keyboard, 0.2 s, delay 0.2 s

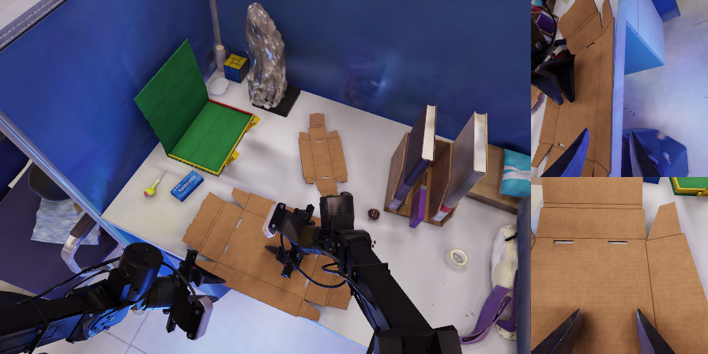R 18 734 279, -71 64 29, 38 0 93, 51. L -101 708 160, 79 58 18, -30 64 -71, 40. Camera 747, 0 86 51, 100 0 0

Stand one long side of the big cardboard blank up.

R> x1 L> d7 f3 w10 x1
